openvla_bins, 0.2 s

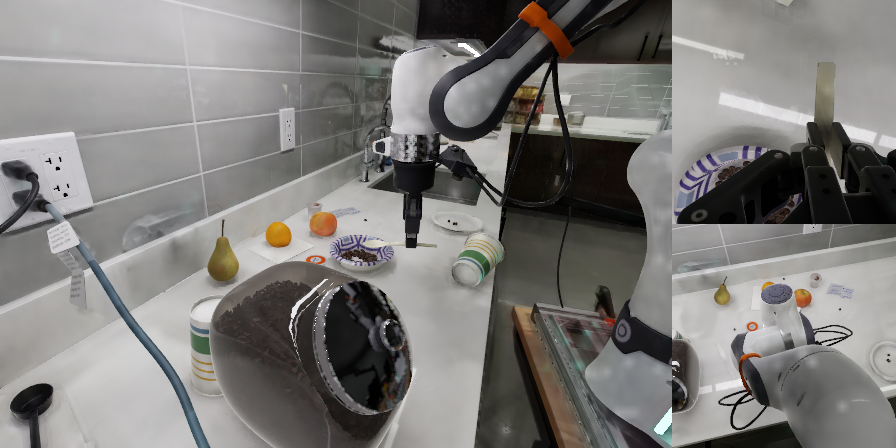R 153 33 690, 5 92 40, -19 40 -90, 12. Camera 400, 3 -92 -40

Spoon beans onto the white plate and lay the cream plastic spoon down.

113 139 115 129 128 135 0
